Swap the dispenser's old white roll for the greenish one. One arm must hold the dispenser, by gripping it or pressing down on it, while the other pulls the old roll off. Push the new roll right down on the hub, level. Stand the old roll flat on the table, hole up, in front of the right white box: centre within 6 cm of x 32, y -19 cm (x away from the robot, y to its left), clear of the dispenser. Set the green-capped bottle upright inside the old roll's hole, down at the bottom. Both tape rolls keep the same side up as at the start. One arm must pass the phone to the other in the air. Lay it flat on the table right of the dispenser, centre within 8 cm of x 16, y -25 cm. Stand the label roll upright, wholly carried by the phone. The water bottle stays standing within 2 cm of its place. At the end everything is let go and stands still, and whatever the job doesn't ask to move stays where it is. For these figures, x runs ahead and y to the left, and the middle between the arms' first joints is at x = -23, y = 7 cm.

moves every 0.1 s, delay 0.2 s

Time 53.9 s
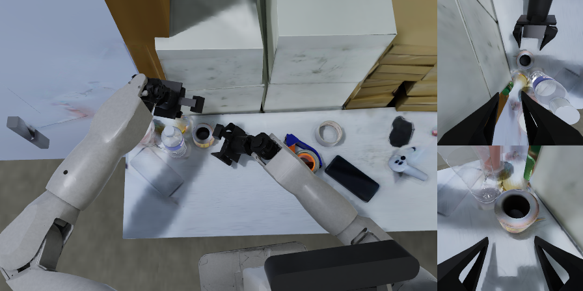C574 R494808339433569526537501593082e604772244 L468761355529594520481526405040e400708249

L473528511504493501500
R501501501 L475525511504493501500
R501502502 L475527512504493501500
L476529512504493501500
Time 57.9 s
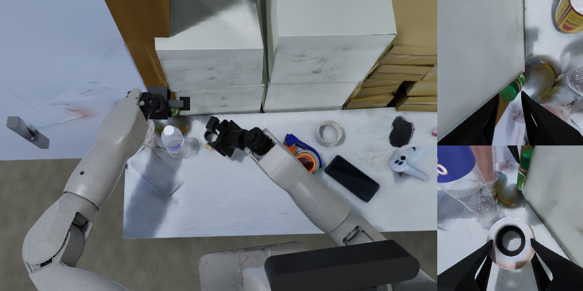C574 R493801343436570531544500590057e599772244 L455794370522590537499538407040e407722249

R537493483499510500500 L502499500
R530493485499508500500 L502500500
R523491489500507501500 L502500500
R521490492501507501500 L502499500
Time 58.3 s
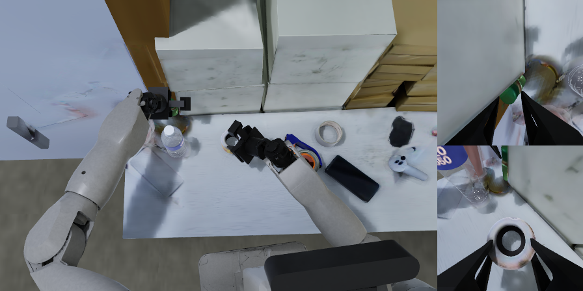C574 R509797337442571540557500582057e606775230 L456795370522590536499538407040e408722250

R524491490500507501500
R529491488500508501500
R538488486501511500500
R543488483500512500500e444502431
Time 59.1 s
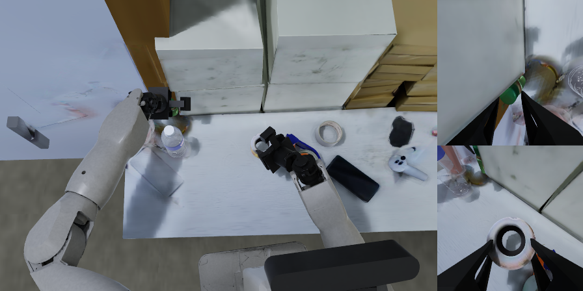C574 R533790331453570553574498567057e600776204 L456795370523590536498538407040e408722250

R592493468498526500500e465482434
R587498468498523501500e476482444
R580501473499521500500e484484456
R567502478500517500500
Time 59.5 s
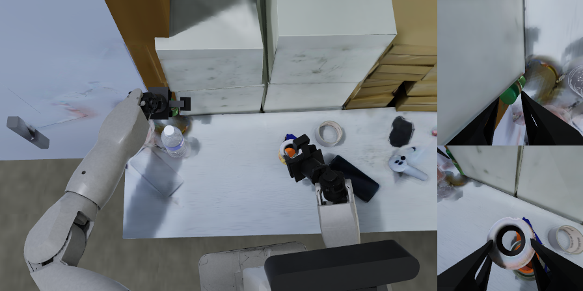C574 R559786324467570563589500546057e586772185 L456795370523590536498538407040e408722250

R555507482501510501500
R555510484501507501500
R558518484500504500500e528495483
R557522484e538495484
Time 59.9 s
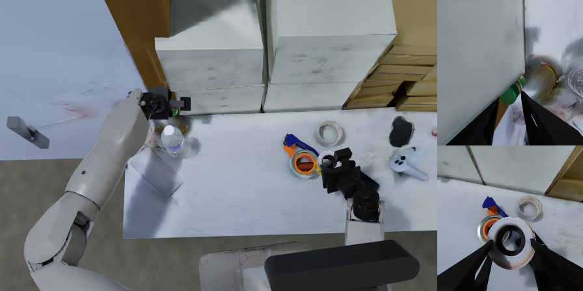C574 R587788316481570569597500526057e584767172 L456795370523590536498538407040e408722250

R547521487
R540520490
R518515495
R503512499e513498496
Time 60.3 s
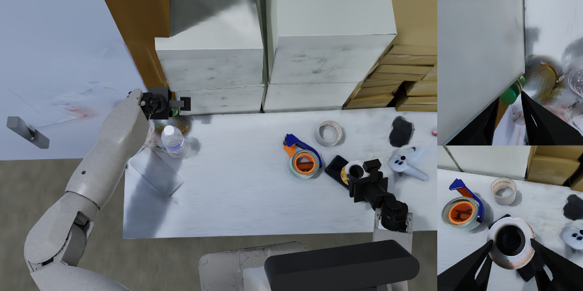C574 R609797310485571569597499523057e594766167 L456795370523590536498538407040e408722250

R500506500e511498497
hold
R501498500
R501498500
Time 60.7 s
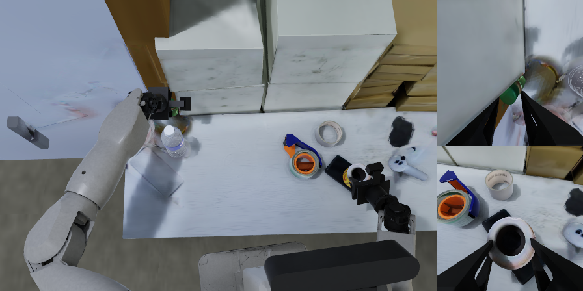C574 R611801309483571569597501523057e597765166 L456795370523590536498538407040e408722250

R501498501
R501498501
R501498500
hold
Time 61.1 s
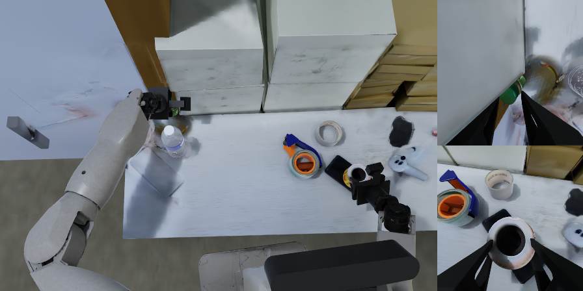C574 R611801309483570569597500524057e598765166 L456795370523590536498538407040e408722250

hold
hold
hold
R502503500500500500506 L500500500499500500495
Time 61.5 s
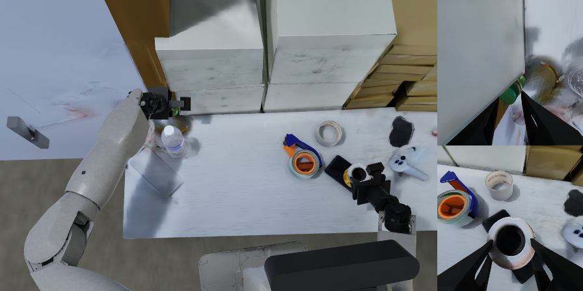C574 R611801310483570569597500524057e598765166 L456795370523590536498538407040e408722250

R504505501 L500501500499500500495
R504510500 L501500501500500500491
R503513500e510499499 L500500500500500500491
R501512500e511499499 L498497499500500500491
R502510499 L498494499500500500495
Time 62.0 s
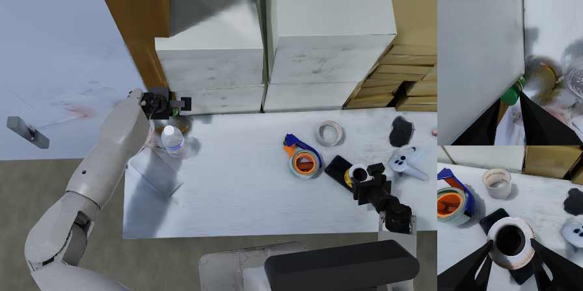C574 R613803310483570570597500523057e598765166 L456795370523590536498537407035e408722250

R499508499 L496489498500500500495
R497507499 L495485496500500500495
R497505499499499501527 L491480495500500500505
R497504499499500501527e507499499 L488475496
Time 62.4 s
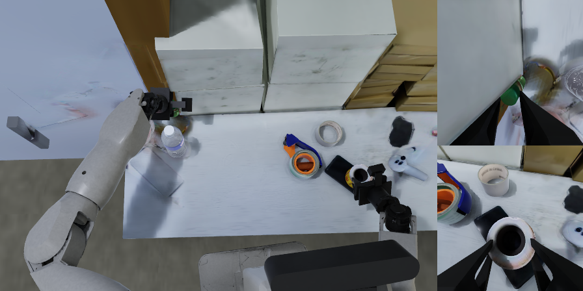C574 R614805310484570570597499523057e601764165 L457794368523591535497536407034e407722249

R498499497499500501518 L487469494
R500494494 L488465491501501500500
R501482489 L494461487501504500500
R502472487 L500459485501507500500
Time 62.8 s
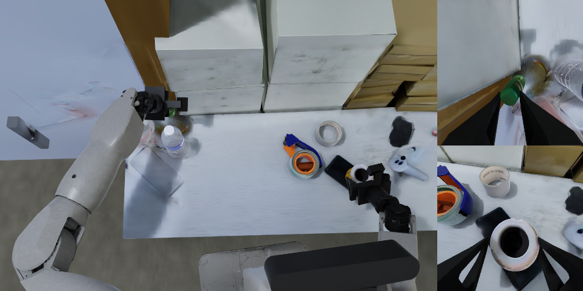C574 R613804310483569570597500524082e603764165 L454786365524591534497536407034e403718246

R505463484 L512461486501507500500
R504459482 L519465489501506500500
R502459482e512489484 L525471490501505500500
R502462483e512490486 L530474490501505500500
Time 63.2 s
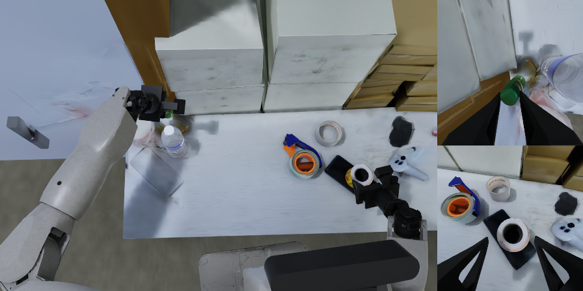C574 R614792305483569570597500524082e605761161 L456772359526591532489536407034e398712243

R502474487 L538482491501504500500
R502484491 L543488492e510511510
R500495495 L551493493e514515513
R499501497 L556497491500503499500
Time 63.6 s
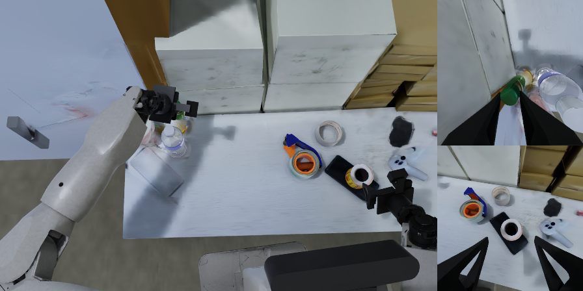C574 R616777300483569570597499524082e608758156 L467764355527591531484536408034e398711244

R500503498 L559500488499503499500
R500503498 L561497489500503499500
R500503498 L566494489501503499500
R500503498 L569494490501503500500
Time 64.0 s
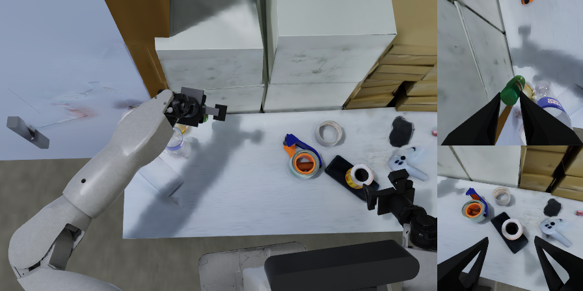C574 R616776300483569570597500524082e609758156 L488763352528591530482536408034e405716251

R500502499e494502501 L569497493501503500500
Re494502501 L568501496501504499500e538520529
L564505499501503499500e541521526
L563509499500503499500
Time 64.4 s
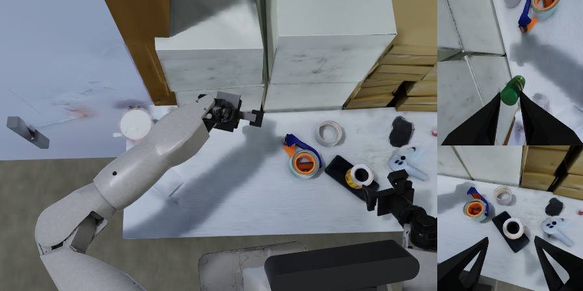C574 R615777299481570569597501525082e609758156 L513762348529591530479537409034e415721261

L561512500
L560512499500503500500
L560509501
L559507501500502499500
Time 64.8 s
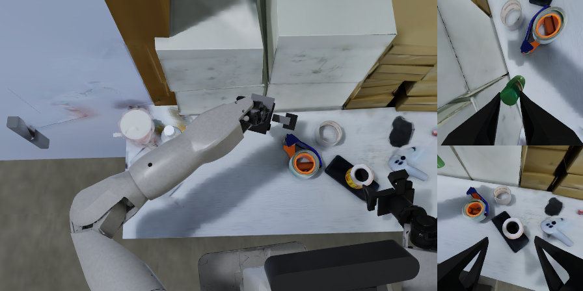C574 R615777299482570569597501525082e608758156 L536766348530591529476536410034e431728270

L558506502501502499500
L558507502501503500500e550514514
L558508501e551514511
L560509499500502499500
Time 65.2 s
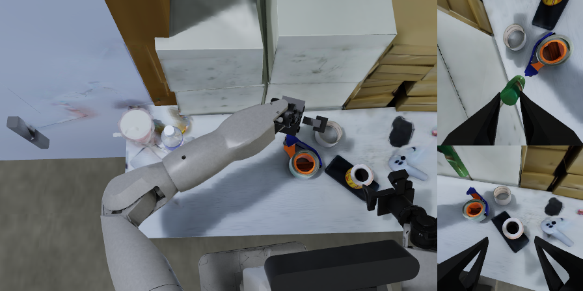C574 R615777299482570569597501524082e608758156 L558771348531591528474537411034e448732277

Re494501501 L559510497499503499500
Re494502501 L556510498
L548510500500502499500
L542510500
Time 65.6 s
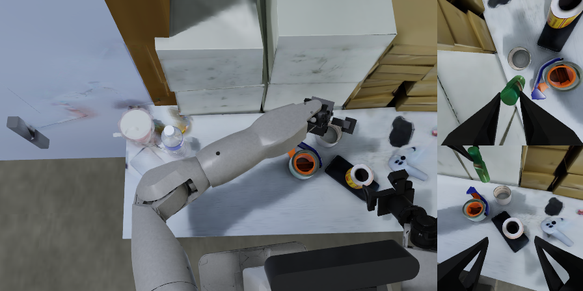C574 R615777299482570569597501525082e607758156 L579774349532591527471536411034e466735282

L525512499
L511514499e515511493
L501510500e505509493
L499507500
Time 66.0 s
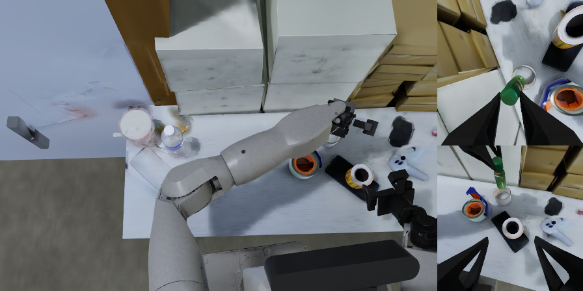C574 R615777299482570569597501524082e606759156 L594778348534590527469537412034e480737283

hold
hold
L499498501
L499498501
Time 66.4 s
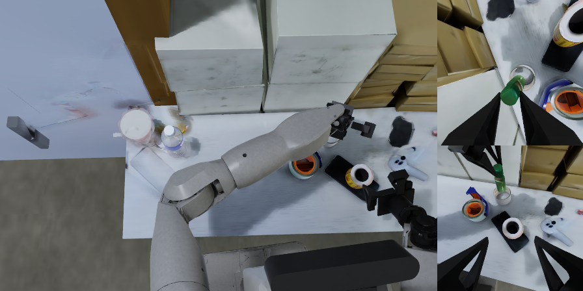C574 R615777299482570569597501524082e606759156 L593781348533591526470536412034e481739281

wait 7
L500505498500500500490
L500510497
L500521496
L499531496
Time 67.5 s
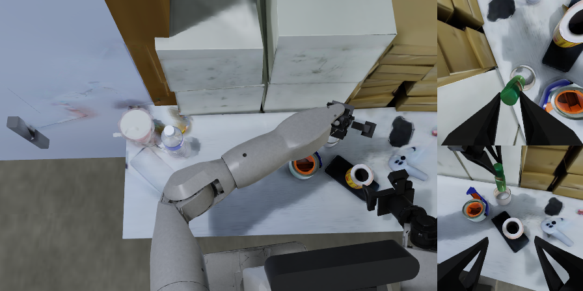C574 R615777299482570569597501524082e606759156 L593781348533590527470537412034e481739281

L499533495
L499530495
L500521498
L500515499
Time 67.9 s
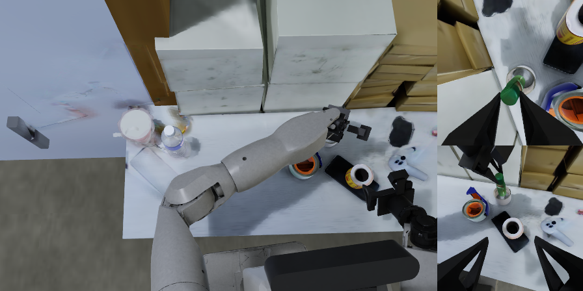C574 R615777299482570569597501524082e606759156 L592790348533590527470537412034e481742278

L501509498
L502507498
L501505499501501501520e504506495
L501504498501501501520e504505495
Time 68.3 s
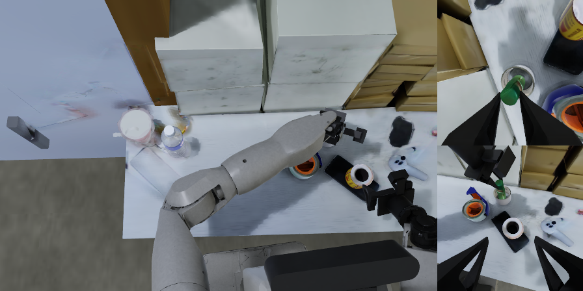C574 R615777299482570569597501524082e606759156 L592795348533591526470536412034e482744276

L502504496499500500515
L501504497
L501504497
L501504497
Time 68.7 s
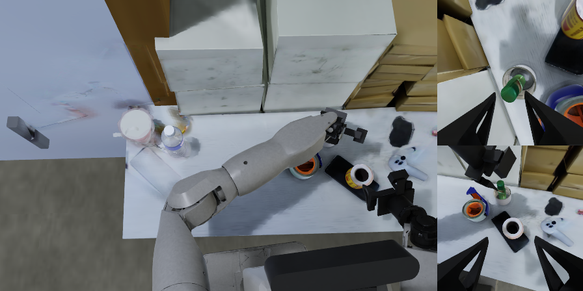C574 R615777299482570569597501524082e606759156 L592794349533590528470538413053e482745276

L500503498
L499495498
L498488498
L495475498
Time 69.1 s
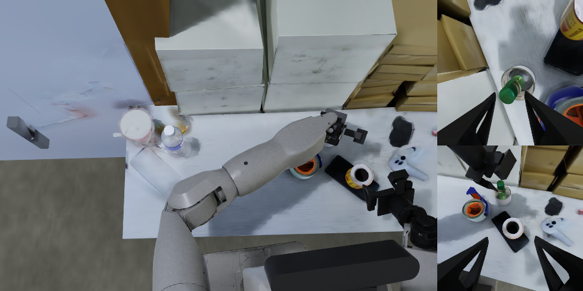C574 R615777299482570569597501524082e606759156 L592795348533591527470537412053e482745275

L494465497
L490453501
L488447501
L489448500
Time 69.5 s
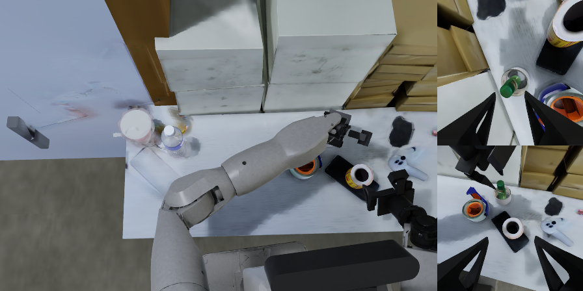C574 R615777299482570569597501524082e606759156 L592786344533591525469536412053e480743277

L491451499e490488509
L493464500e495494504
L496475501
L497492499
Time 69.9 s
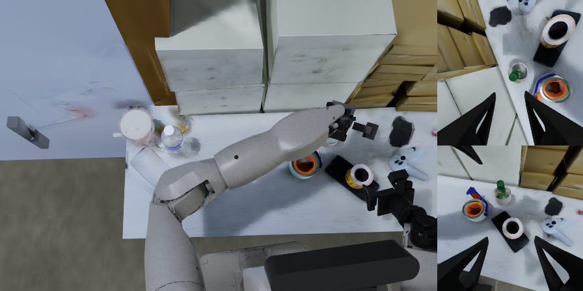C574 R615777299482570569597501524082e606759156 L589767343533591526469536412053e476737282

L496499501
L497501501
L497500501
L498500501
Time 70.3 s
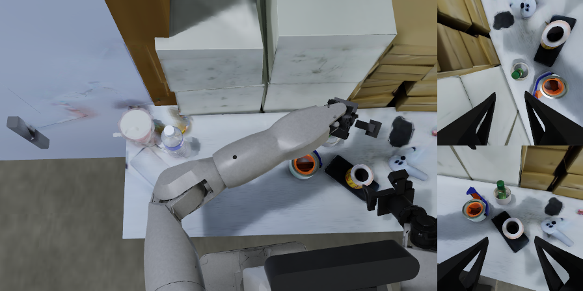C574 R615777299482570569597501524082e606759156 L589763343534590526469537412053e475737282

L498500502
hold
hold
hold
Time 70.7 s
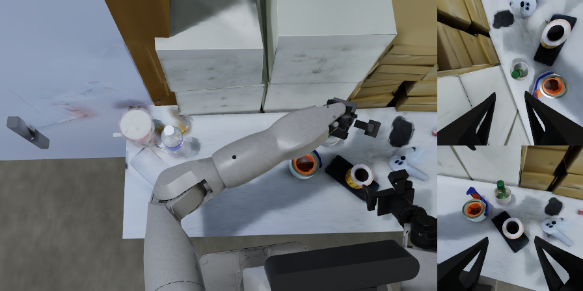C574 R615777299482570569597501524082e606759156 L588763343534590526470537412053e475737282

hold
hold
hold
hold
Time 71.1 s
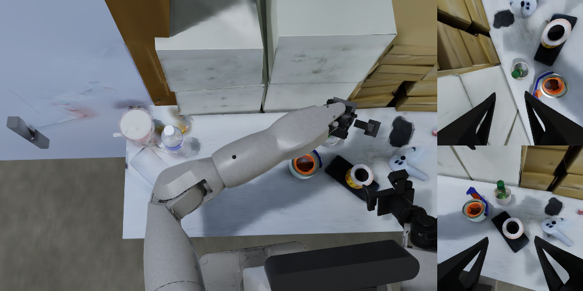C574 R615777299482570569597501524082e606759156 L588763343533590526470537412053e475737282

hold
hold
hold
hold
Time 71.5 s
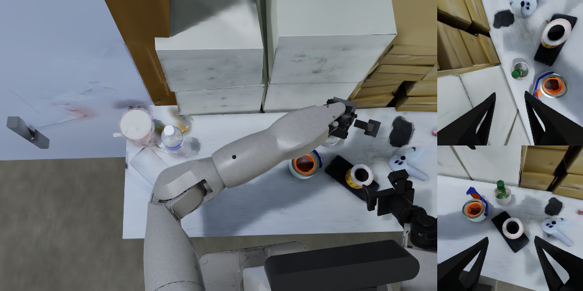C574 R615777299482570569597501524082e606759156 L588763343533590526470537412053e475737282

hold
hold
hold
hold
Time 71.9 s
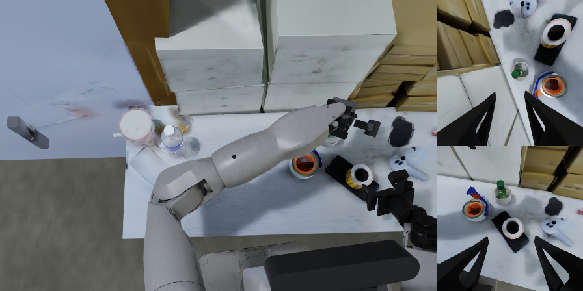C574 R615777299482570569597501524082e606759156 L588763343533590526470537412053e475737282

done
